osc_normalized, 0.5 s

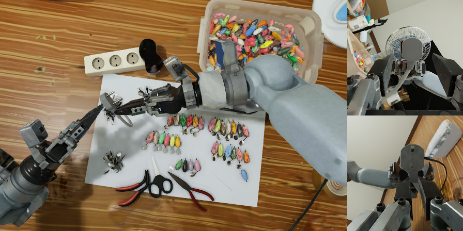R 364 88 230, -21 98 -6, 47 5 -88, 11. L 359 135 231, 63 -72 28, -42 -1 91, 50. Camera 304 -3 748, 10 -3 -99, 0 -100 3

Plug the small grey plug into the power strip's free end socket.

[0.000, 0.000, 0.000, 0.000, 0.000, 0.000, 1.00, 0.054, -0.069, 0.024, -0.003, -0.001, -0.002, 0.02]
